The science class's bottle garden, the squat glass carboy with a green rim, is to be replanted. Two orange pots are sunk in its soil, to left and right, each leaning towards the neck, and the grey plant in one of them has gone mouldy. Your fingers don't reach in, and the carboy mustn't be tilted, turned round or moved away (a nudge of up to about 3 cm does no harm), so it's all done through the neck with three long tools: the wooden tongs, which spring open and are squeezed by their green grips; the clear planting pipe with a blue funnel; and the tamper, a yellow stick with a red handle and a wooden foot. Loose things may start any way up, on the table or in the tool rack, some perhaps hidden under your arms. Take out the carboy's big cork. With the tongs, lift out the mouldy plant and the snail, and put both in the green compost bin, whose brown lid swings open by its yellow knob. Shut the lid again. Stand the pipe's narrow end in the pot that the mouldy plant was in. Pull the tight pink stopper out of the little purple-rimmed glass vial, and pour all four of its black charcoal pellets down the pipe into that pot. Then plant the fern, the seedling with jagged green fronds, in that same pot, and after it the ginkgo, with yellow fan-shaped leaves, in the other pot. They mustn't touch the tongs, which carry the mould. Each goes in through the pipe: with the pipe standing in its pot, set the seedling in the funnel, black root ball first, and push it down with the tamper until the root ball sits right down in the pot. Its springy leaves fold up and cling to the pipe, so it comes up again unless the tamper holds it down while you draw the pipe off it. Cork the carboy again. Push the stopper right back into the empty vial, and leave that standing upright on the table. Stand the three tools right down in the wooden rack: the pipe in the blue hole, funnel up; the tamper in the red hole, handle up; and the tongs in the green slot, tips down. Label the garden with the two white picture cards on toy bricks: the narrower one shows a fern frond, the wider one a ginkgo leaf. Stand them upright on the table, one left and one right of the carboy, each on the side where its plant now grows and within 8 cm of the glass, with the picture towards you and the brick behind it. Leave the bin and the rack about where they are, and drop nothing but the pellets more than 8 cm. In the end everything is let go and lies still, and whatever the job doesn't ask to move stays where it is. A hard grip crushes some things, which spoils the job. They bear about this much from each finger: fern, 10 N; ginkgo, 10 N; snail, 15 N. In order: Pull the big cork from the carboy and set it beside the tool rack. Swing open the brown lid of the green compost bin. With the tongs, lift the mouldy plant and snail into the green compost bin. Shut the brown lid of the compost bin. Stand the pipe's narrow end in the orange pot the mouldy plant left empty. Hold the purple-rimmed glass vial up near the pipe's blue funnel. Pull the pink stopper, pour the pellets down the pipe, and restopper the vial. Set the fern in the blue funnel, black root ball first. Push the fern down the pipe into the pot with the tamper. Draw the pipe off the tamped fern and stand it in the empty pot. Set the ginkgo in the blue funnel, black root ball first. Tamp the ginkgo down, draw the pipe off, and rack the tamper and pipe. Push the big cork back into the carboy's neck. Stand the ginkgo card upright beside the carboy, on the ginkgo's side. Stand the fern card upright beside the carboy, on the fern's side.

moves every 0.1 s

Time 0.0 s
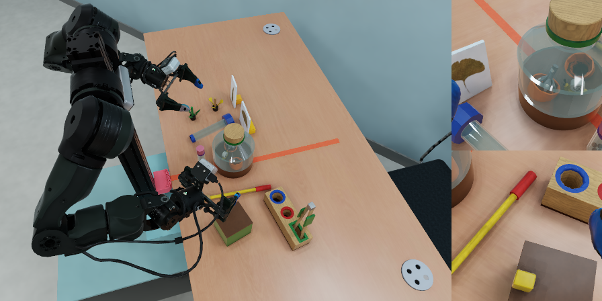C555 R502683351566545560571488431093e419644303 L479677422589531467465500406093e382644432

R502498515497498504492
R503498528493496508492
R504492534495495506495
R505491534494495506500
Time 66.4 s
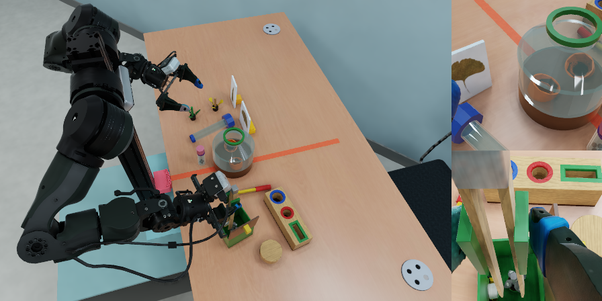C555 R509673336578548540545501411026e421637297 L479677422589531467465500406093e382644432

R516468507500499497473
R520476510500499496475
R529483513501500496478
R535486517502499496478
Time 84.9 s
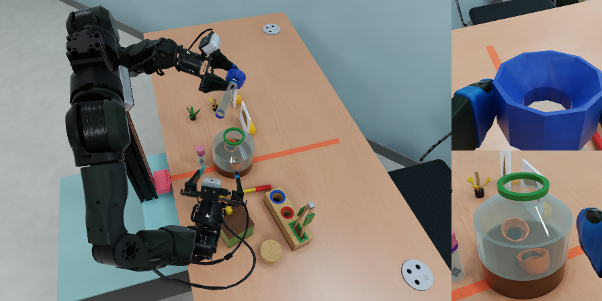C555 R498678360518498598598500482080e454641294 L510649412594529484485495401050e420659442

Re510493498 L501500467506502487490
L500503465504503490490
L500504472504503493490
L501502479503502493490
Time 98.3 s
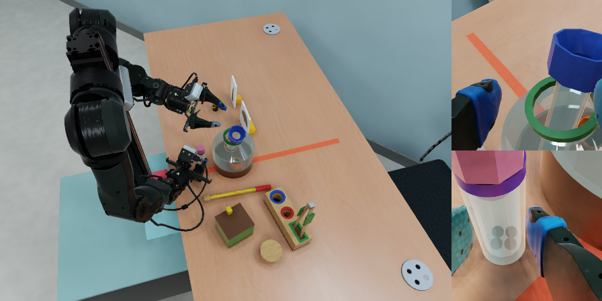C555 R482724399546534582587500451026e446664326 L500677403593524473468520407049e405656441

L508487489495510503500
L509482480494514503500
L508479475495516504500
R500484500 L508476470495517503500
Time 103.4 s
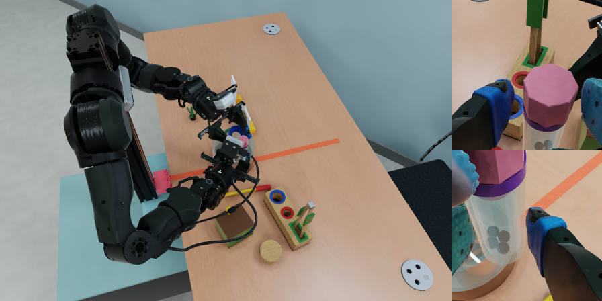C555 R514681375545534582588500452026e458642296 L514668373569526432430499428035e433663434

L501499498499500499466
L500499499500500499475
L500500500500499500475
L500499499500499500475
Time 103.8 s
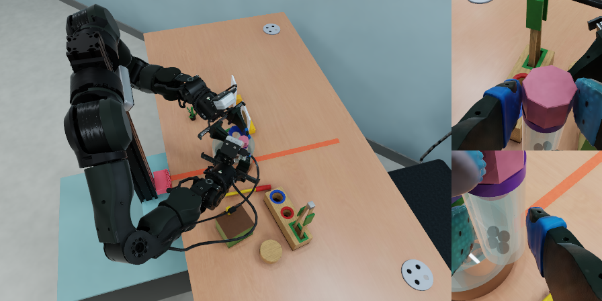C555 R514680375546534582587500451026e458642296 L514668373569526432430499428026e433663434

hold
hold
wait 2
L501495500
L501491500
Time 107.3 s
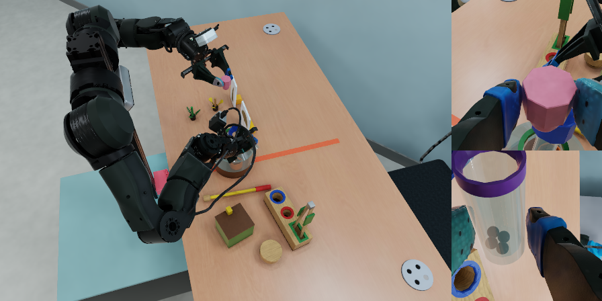C555 R521682383565558550562422510026e470647307 L503648408569526433430499428026e417645457

R500497502487499486490e500508509
R499497503489499488490e499508509
R498498503492499491490
R496499502492499493490
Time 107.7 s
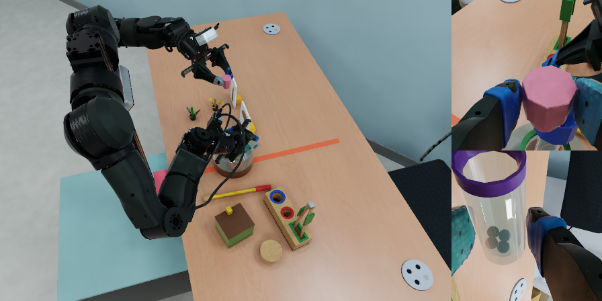C555 R522681383574553541548416523026e471650310 L503648409569526433431500428026e417644458

R497497502492499493490 Le500493505
R497495503492499492490 Le500493505
R498494503492499491490
R499494504493499491490
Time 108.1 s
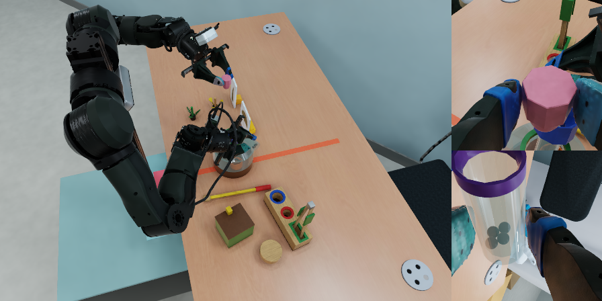C555 R521680383579550535539414533026e471651312 L503648409569526433430500428026e417643459

R499494503493499492490
R499495503493500493490
R499494503493500492490
R499495503493499492490
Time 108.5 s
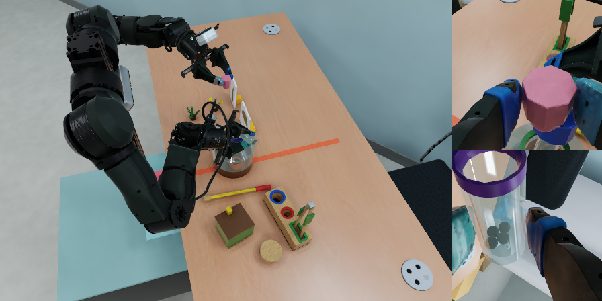C555 R520678383584545531531414541026e472652314 L503648409569526433430499428026e417643459

R499496501492499492490
R499496502492500492490e496506506
R499496503493500493490e495507507 Le500494504
R498498502494500494490 Le500493504
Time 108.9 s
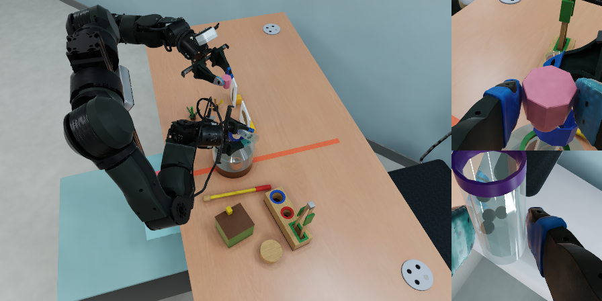C555 R520675384589537527520416551026e471654317 L503648409569526433431500428026e417642459

R499497500493500493490
R498497502492500492490
R498497503492500492490
R497498503491500491490
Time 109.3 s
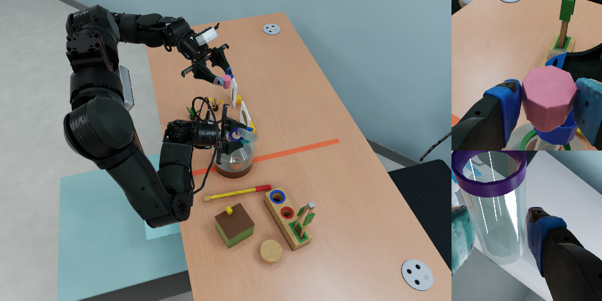C555 R520674384593530522511421560026e471655319 L503648409569526433430500428026e417641460

R497496503490500490490e491508508
R496495504488500488490e489510509
R496497503487501488490
R497500502491500493490
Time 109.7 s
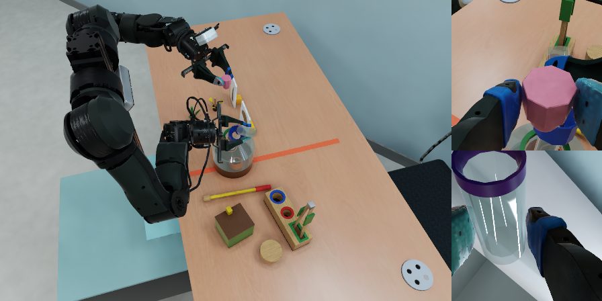C555 R519672386597518519499430572026e469658322 L503648409569526433430500428026e417641460

R498501502497499498490
Re495503500
Re495503500
hold
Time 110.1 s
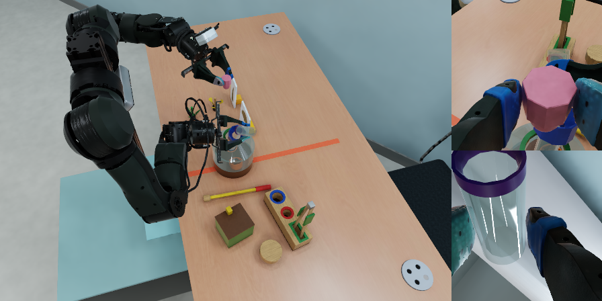C555 R518672386597517519498431573026e468658322 L503648409569526433430500428026e417641460

hold
hold
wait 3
R502502498505501505490
R503504497511501511490
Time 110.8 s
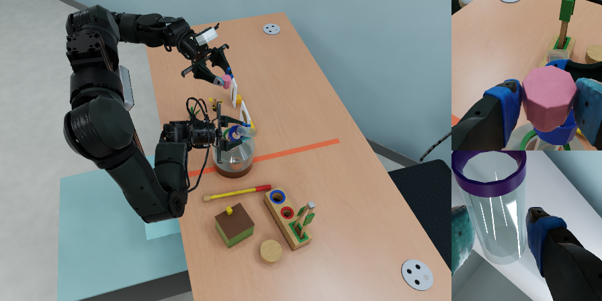C555 R519673386596521519501429570026e467658322 L503648409569526433430500428026e417641460

R503503497514500514490
R503502496514500513490
R503502496515500513490
R503503496515500513490
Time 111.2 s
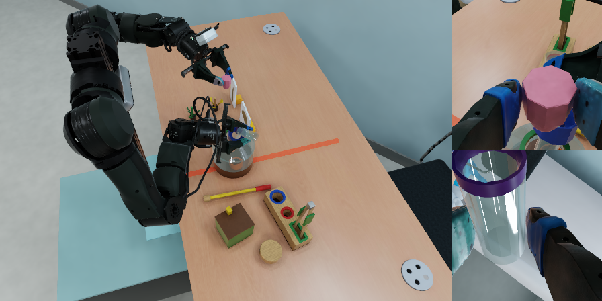C555 R520675385590535525517418555026e467657319 L503648409569526433430500428026e417641460

R503502496514501513490
R503502496514501513490
R503501497514500513490e504491488
R503501496514500513490e505490487
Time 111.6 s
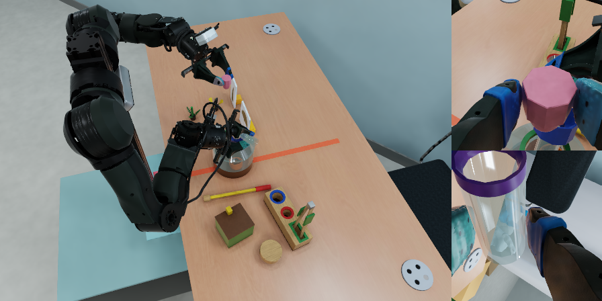C555 R520678384582547532534415540026e466656315 L503648409569526433430500428026e417641460

R503499498514500512490
R503497498515501511490 Le500495503
R500499497515502511490 Le500494504
R499500495515503512490
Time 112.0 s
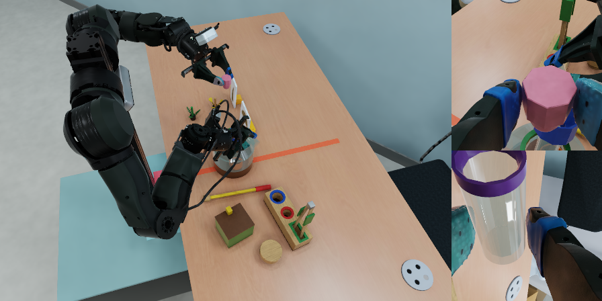C555 R520678383573554543551416520026e466653311 L503648409569526433430500428026e417640461

R498500495515503512490
R499499495515503511490
R498499495515503511490
R497500494515503511490
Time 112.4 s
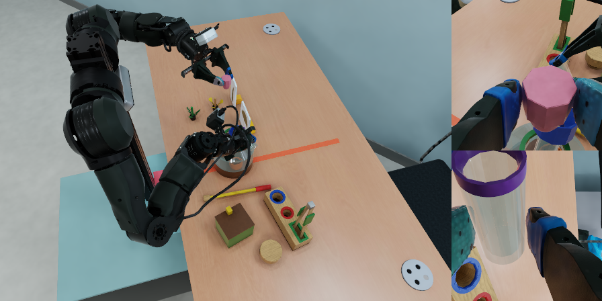C555 R519679382564556552566424500026e463652307 L503648409569526433430499428026e417640461

R497500494515503511490
R497500494515504511490
R498500493515504511490
R498502492514504511490
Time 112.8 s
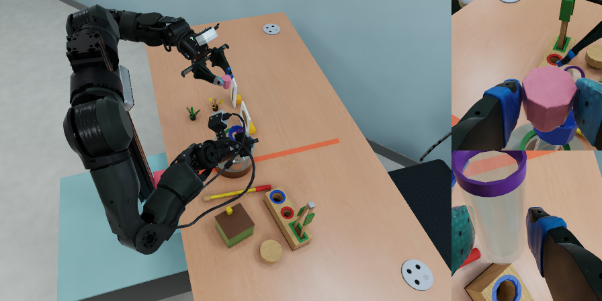C555 R517679381557553562577439482026e459650304 L503648409569526433430500428026e417639461

R499502492514504511490
R498502493514504511490
R499502492514504511490
R498502492514504512490
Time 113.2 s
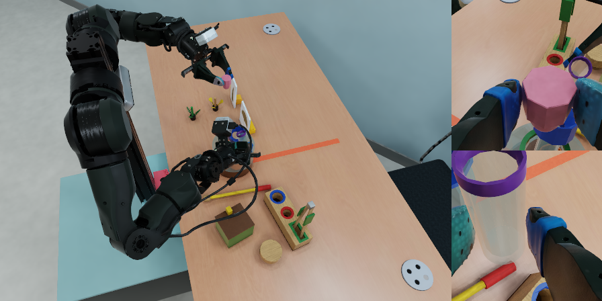C555 R516679379552548571584458467026e456649301 L503648409569526433430500428026e418640460

R499502493512503510490 L504504486
R499502494511503508490 L508508472
R499502495510503508490 L508509463
R498502494509502508490 L509506462
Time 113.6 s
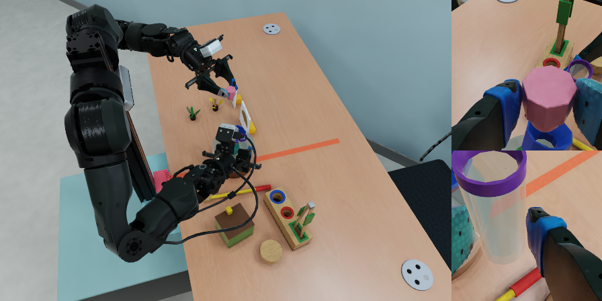C555 R516679378549542576587475458026e454649300 L506651399570527434431499427026e423647456

R498501495509502508490 L509506463
R499502495509502508490 L509507464
R499501495510502508490 L510509465
R499501495510503508490 L510509465
